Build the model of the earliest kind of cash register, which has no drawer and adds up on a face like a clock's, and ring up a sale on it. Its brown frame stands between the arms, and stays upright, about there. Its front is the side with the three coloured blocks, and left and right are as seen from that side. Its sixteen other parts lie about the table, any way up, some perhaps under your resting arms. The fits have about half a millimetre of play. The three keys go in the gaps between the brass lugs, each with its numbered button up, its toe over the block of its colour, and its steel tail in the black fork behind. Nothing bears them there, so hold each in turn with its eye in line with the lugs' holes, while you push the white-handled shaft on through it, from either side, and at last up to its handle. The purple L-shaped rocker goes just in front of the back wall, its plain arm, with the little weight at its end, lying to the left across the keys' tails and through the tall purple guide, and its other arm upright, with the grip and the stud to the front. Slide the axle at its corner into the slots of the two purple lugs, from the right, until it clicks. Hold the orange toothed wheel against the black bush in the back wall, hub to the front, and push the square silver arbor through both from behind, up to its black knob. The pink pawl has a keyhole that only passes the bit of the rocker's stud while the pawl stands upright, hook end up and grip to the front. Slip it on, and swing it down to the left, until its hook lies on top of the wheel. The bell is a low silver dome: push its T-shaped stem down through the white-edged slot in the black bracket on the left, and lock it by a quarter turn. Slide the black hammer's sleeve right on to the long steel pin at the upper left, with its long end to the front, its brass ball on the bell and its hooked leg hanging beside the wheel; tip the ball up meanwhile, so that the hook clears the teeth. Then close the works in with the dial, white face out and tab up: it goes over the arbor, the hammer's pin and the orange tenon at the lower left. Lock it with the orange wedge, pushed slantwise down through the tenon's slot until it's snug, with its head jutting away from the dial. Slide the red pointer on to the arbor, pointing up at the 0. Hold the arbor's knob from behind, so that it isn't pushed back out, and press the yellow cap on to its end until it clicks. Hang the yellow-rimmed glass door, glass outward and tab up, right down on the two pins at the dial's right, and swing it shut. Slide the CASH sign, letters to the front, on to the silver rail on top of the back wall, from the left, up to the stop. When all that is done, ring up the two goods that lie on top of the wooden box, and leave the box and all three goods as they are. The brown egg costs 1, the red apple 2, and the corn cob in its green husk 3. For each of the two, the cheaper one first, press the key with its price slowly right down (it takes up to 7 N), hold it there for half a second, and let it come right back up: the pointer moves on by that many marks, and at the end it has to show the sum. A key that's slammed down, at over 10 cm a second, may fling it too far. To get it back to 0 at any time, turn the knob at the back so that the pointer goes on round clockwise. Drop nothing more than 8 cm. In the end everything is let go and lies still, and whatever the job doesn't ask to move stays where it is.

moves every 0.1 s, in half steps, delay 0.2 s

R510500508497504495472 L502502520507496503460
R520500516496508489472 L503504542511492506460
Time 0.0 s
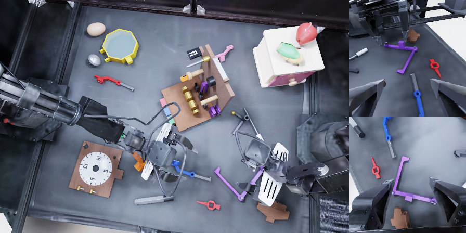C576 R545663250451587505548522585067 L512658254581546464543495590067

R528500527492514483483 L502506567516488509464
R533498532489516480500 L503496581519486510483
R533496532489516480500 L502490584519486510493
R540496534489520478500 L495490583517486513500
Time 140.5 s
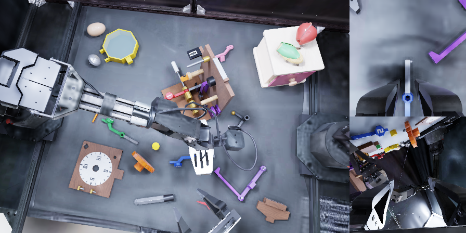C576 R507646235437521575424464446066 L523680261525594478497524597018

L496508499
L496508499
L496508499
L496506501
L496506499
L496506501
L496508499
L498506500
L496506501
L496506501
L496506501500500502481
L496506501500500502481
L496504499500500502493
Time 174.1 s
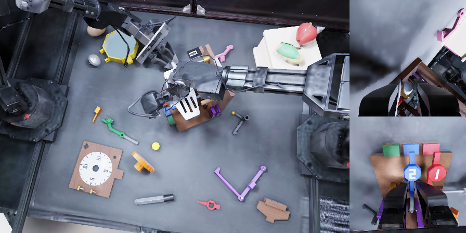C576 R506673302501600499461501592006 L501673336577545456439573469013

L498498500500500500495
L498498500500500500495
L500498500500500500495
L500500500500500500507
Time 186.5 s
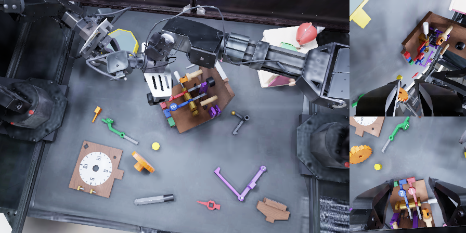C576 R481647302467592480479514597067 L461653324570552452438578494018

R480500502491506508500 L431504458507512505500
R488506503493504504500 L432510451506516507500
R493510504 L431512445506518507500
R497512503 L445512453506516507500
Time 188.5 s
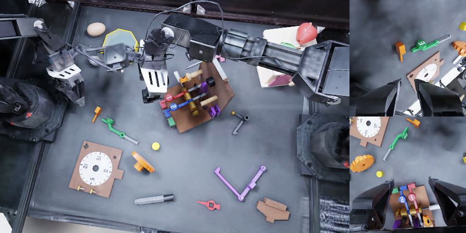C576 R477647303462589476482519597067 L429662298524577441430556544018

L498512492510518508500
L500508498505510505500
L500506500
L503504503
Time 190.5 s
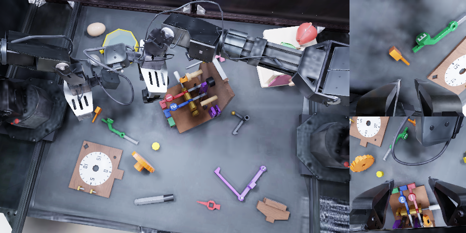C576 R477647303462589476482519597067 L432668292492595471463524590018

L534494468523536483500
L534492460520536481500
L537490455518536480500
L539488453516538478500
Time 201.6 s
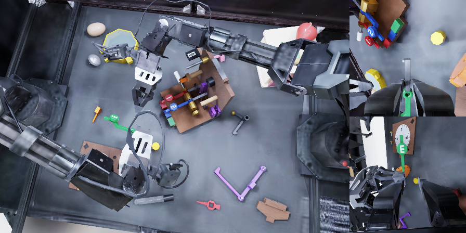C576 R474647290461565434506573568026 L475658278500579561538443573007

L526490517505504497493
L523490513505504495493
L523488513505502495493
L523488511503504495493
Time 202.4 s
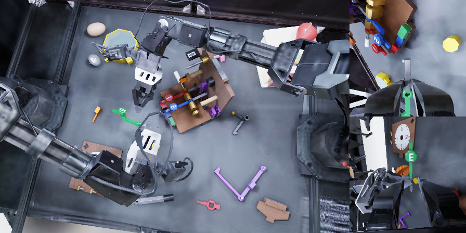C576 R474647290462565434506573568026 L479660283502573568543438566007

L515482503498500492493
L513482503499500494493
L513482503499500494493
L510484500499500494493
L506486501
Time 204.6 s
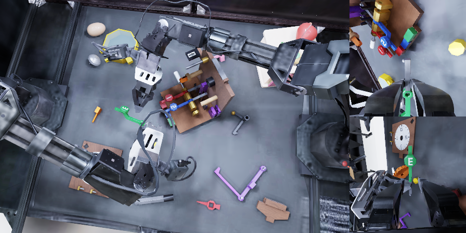C576 R474647291461565434507573568026 L481658283504573568542437565007

R489520470
R490516473
R490516473498496500500
R493516479
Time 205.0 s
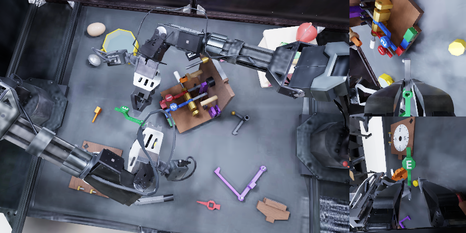C576 R472651288461565435507573568026 L481658283504573568542437565007

R493510479
R494508483
R494510481
R491512479
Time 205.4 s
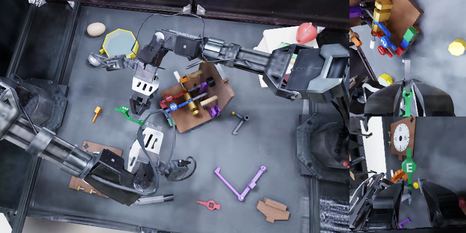C576 R471653286461564434507573568026 L481658283504573568542437565007

R494510481
R494506483
R497500486
R498502490
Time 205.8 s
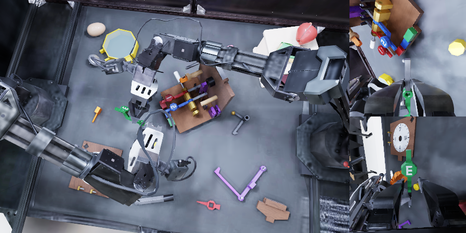C576 R470654284461564434507573568026 L481658283504573568542437565007

R498500490
R498498490
R498500492
R498498492
R499500494
hold
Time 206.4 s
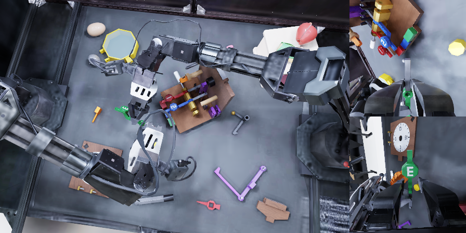C576 R470655284462564434506574567026 L481658283504573568542437565007

hold
R500500500500500500474
R500500502500500500474
R500498502500500500488
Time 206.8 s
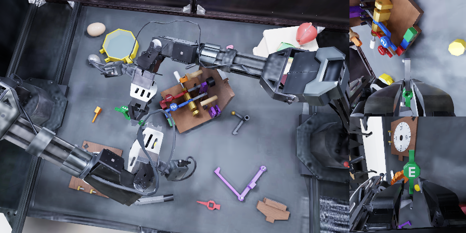C576 R470655283462564433506574567019 L481658283504573568542437565007

R500500500500500500494
R500500500500500500494
R500500502500500500494
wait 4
L500500500498500500514
L498500500500500500512
L498500502500500500509
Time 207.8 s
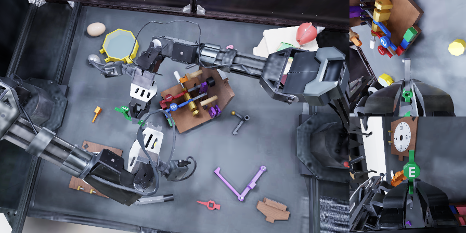C576 R470655283462564433506574567007 L481658283504573568542437565008

hold
hold
hold
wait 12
R508494510506496499494
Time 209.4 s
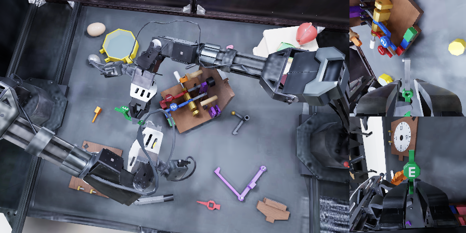C576 R470655283462564433506574567007 L481658283504573568542437565018

R519492520511490496494
R536488535521482493494
R550484551527474492494
R557480563531472491494 L496504493
R565482572534470488494 L490506484
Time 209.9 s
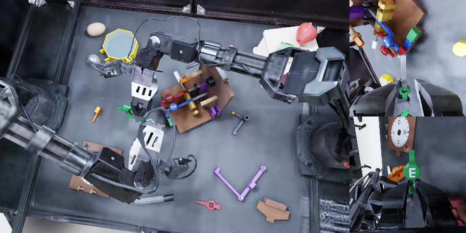C576 R473653285468570436501568573007 L482658285505572569541436565019

R569486575536472486494 L483514477495500507500
R575492580538474486494 L476518474495498507500
R577494583540478485493 L468520468494498510500
R583492590543482482493 L464520465494498511500
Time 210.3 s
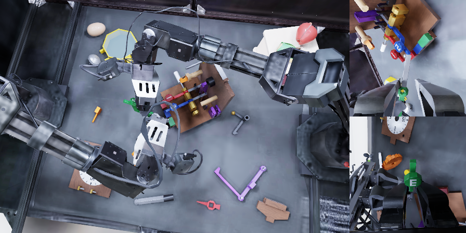C576 R477650288480580444485554583007 L486655288509571570539433564021

R585492592545486482493 L459522462495498513500
R577490582546488484493 L464520465496498511500
R544484531542484495494 L489510486
R529484494541478499494 L500506500
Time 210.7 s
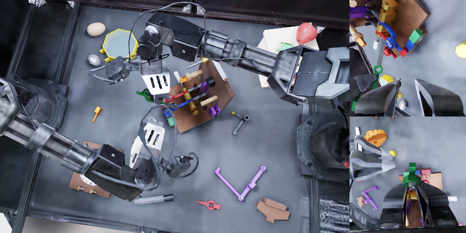C576 R488650299492593463477534591007 L482657284505574567541437566019

R524492476539478502494 L501504506
R521494475539480502494 L503504505
R526506480535484501494 L501494496
R531514483528486498494 L501484487
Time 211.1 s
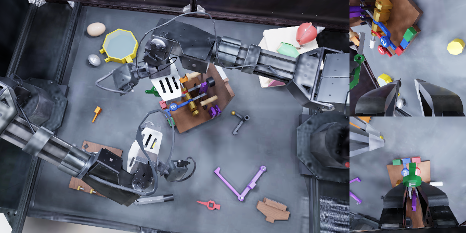C576 R493649301496599485466512593007 L481658283504574567541437566019

R536524486520490498494 L500470471
R540534485516492497494 L503458456
R546542484509494496494 L502460453
R547546482503496495494 L502466461
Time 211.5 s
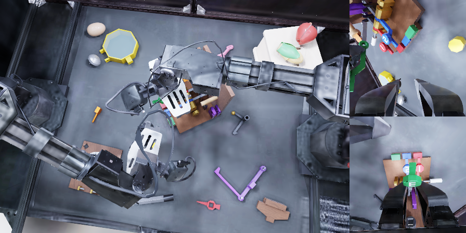C576 R498653298497600500459499591007 L480656282503573568541437566019

R536532486 L503478475
R532528487499500496494 L501484485496504499500
R530528485 L501484494494504499500
R530530485499500494494 L499482494493504497500
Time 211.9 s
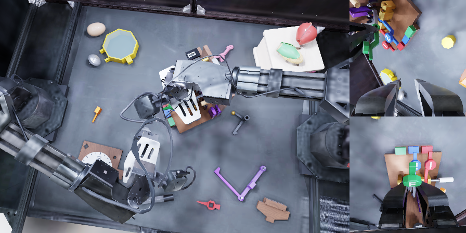C576 R504659296498600501457498590007 L480651277503573568541437566019

R520516489 L499480494495504497500
R515514493 L493478497493506497500
R518518490 L490478500491506498500
R518520490 L491474498491506496500
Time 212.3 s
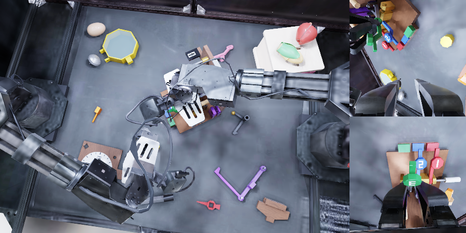C576 R507662296498600501457498590007 L479650277504574567542438566019

R519518492499500494494 L492476500491506498500
R518520490498500492494 L492478500491506498500
R518520490498502492494 L490480500491504498500
R520522488498500492494 L490480500493504497500
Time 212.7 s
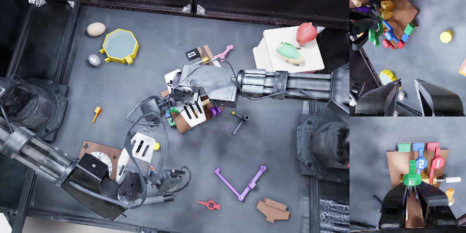C576 R507662296498600501457498590007 L477648277505576564544440567019

R518522488496502493494 L496482501493504497500
R516518488497502495494 L498488500
R516518488497502495494 L500492498
R516516488499502494494 L502490500
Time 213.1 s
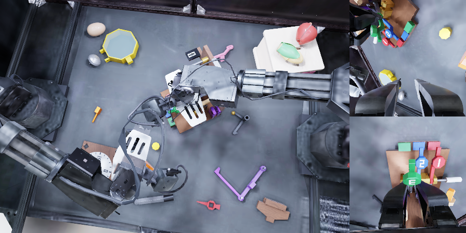C576 R508663296498600501457498590007 L476646277506578562544442568019

R516516488498500492494 L502490500
R514516487499500494494 L502492500
R512512487 L502492500
R510510490 L502494500
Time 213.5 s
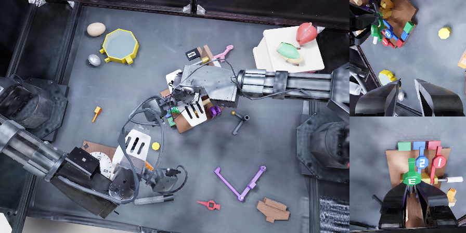C576 R508663296498600501457498590007 L476646277507579561545442569019

R506508489
R504504491
R502504489
R502504489
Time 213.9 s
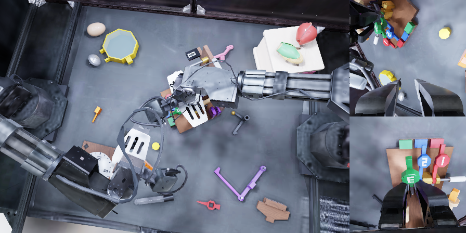C576 R509664296500600501457499590007 L476645277507579561545443569019

R504504489
R502504489
R502502491
R502502489
R502502491
R500502492
R502504491
R502502489
R502504491
R500502492
R502502491
R502504491 L481478508489506498500
R500502490 L463458516479512498500
R500502492 L461460519482512500500
R502504491 L456464522480512500500
R502502491 L449462521478514503500
R502502491 L453462520478514501500
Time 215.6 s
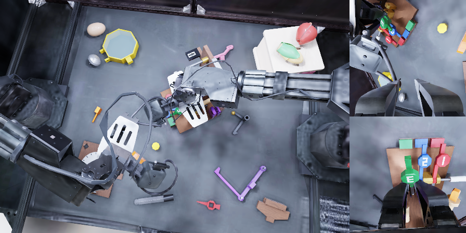C576 R509664296500600501457499590007 L472637279513585551548449572019

R502502491 L449462521478512503515
R500502492 L447460522476514503515
R500502492 L451464519476514503509
R500500492 L453466527473512508500
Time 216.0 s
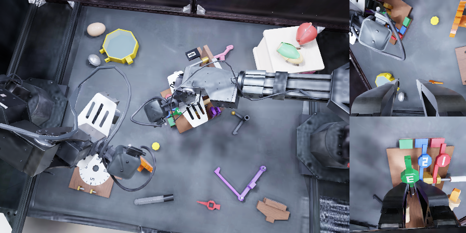C576 R509665296500600501457499590007 L464628282518591536553460574029

R500502492 L451468531468512513500
R500500492 L465482526476506513500
R500502492 L472490522476510511500
R500502492 L473494516470518511500
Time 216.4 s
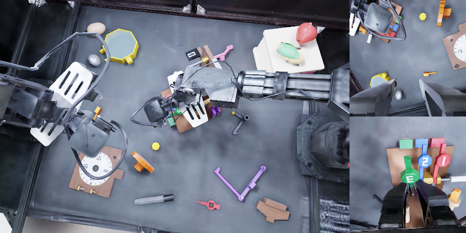C576 R509665296500600501457499590007 L456619287519597518560474576033

R500500492 L484498520462520506500
R500502492 L494508522462520504500
R500502492 L513524522461520500500
R500502492 L528532527460518496500
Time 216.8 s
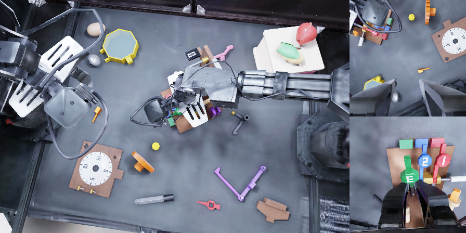C576 R509665296500600501457499590007 L452615292518598498569489571033

R500500492 L539544537463512492500
R500502492 L547554545465506489500
R500502492 L543552540472502492500
R500502490 L545558535472502496500
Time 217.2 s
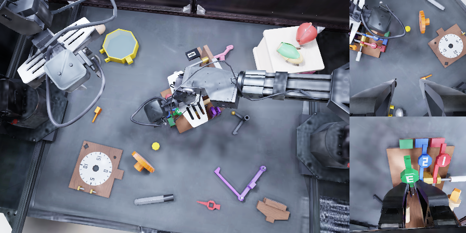C576 R509665296500600501457499590007 L456617299524594477576497564033

R500502492 L548564533473504498500
R500502492 L551568536471504498500
R500502492 L536552523478502501500
R500500492 L535556521478504503500
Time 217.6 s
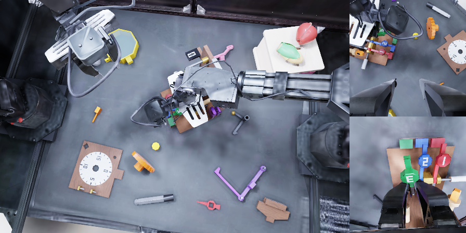C576 R509665296500600501457499590007 L464624307530589464578499563033

R500502492 L543560521475508499500
R498502492 L554564533471506498500
R500500492 L540544524477502499500
R500502492 L540542522477504499500
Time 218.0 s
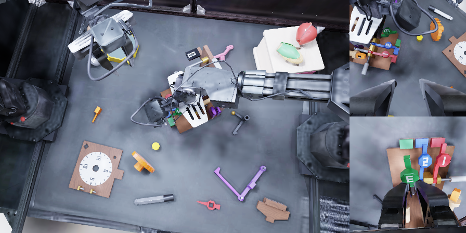C576 R509665295500600501457499590007 L470632312529584454581505559033

R500502492 L549548526477508497500
R500502492 L554558533473508498500
R500502492 L538542523479504498500
R500502492 L537542521479504498500
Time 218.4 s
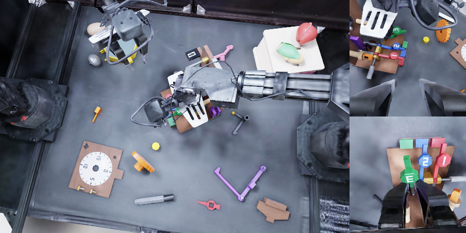C576 R509665295500600501457499590007 L477639318529578444583509556033

R500500492 L546546525476506495500
R498500492 L552556534472508496500
R498500492 L536540523479504496500
R498502492 L536538523479504496500
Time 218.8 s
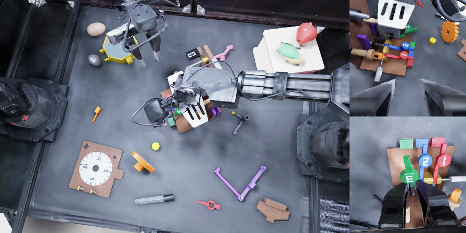C576 R509665295500600501457499590007 L484646324528571435585513551033

R501500494 L546544525476506495500
R500502492 L552552532472508496500
R501500494 L535538521479506496500
R498502492 L526540509481504498500
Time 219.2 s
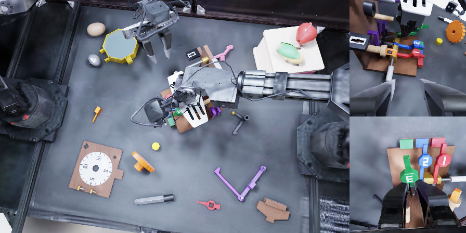C576 R509665295500600501457499590007 L491653330527563427587516547033

R500502492 L525542501481502498500
R500500492 L524544497481502498500
R500500492 L520538496483502498500
R501500494 L516530497485502499500
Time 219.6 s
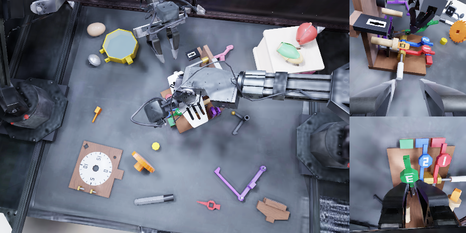C576 R509665295500600501457499590007 L495660332526556421588520543033

R501502494 L511522496487502499500
R499502494 L509520494489500498500
R498500492 L509518492489500498500
R498500492 L509516492489500498500
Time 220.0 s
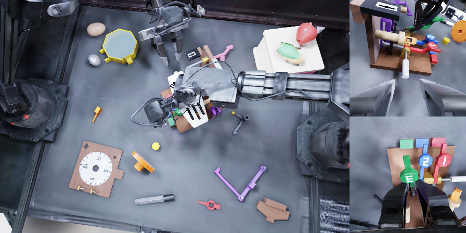C576 R509665295500600501457499590007 L497665333525552418588522541033

R498500492 L506514490490500500500
R498502492 L506516490492500500500
R499500494 L506514489492500500500
R499500494 L504510489494500499500
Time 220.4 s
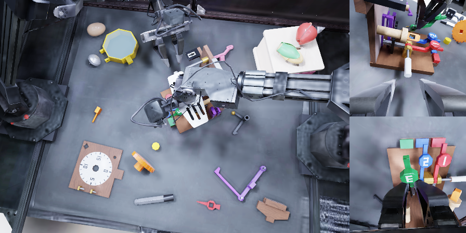C576 R509665295500600501457499590007 L498667333525550417588523541033

R499500494 L504504489493500497500
R499502494 L506502489493500497500
R499500494 L504504489494500499500
R499500494 L504504491
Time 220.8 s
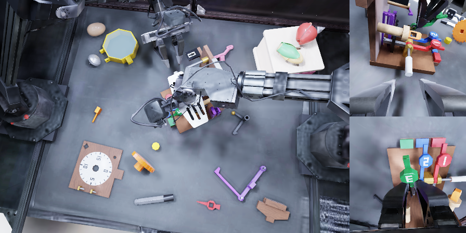C576 R509665295500600501457499590007 L498668332525549417588524541033

R499500494 L503502493
R499500494 L503500493
R499502494 L501500496
R499502494 L501498496
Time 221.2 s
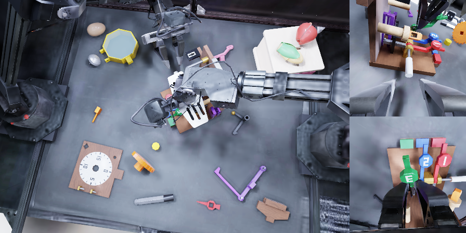C576 R509665295500600501457499590007 L499669332525547416588525540033

R499500494
R499502494
R499500494
R499502494
R499502494
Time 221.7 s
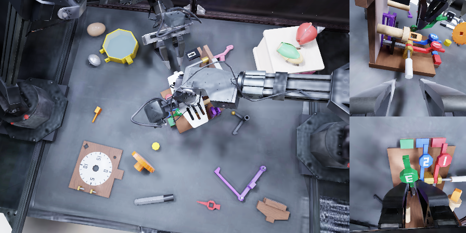C576 R510665295500600501457499590008 L499669331525547415588525540033

R497498497500500498493
R497494503501500496493
R496494501503500487493
R497496505508500482493
R497492505511500477493
R497490505513500477493
R497488507513502477493
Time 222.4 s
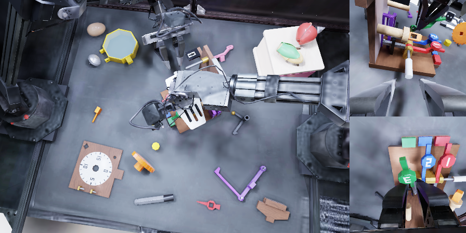C576 R510665295509600503457501590008 L499669331525547415588525540033

R495488507514500479492
R495486507514500479492
R495486505514500479492
R493486506510500488492
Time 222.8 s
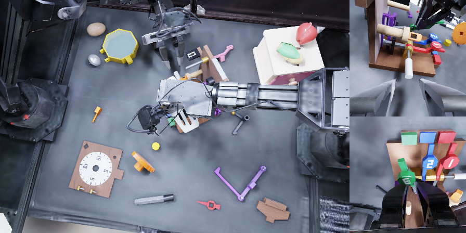C576 R511665295525596510457501590008 L499669331525547415588525540033

R491486506505500497492
R491486504
R493488504
R493490506
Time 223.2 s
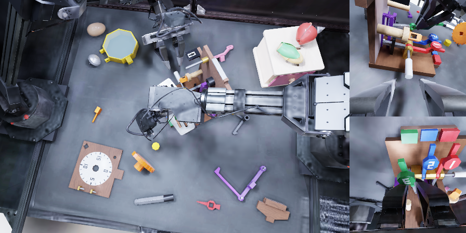C576 R511665295533593514457501590008 L499669331525547415588525540033

R491490504
R491492506
R495494507
R495496507
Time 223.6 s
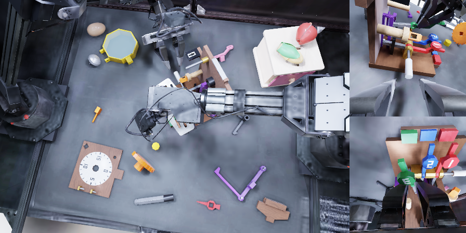C576 R511664295533593515457501590008 L499669331525547415588525540033

R498498511
R498498511
R500500510
R500500510
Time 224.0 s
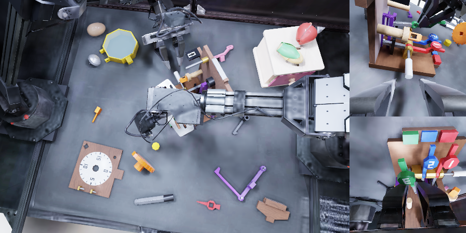C576 R510664294532593515457501590008 L499669331525547415588525540033

R500498508
R502498508
R501498506
R501500506
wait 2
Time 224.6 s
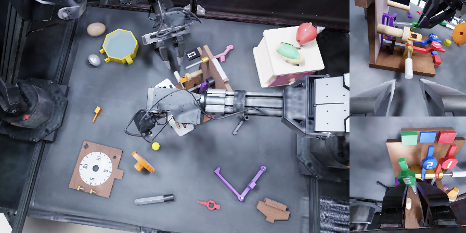C576 R510664295532594515457500590008 L499669331525547415588525540033

hold
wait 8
R502500498503510495492
R503502493506520490492
R507506492508528488492
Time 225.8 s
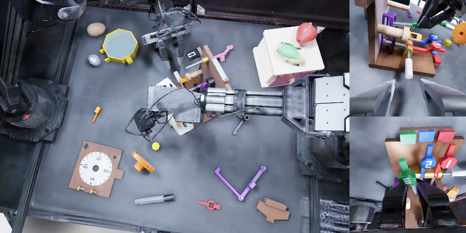C576 R510663295532594515458500591008 L499669331525547415588525540033

R507512492509528486493
R505512493506518489493
R503512493503508493493
R501510494
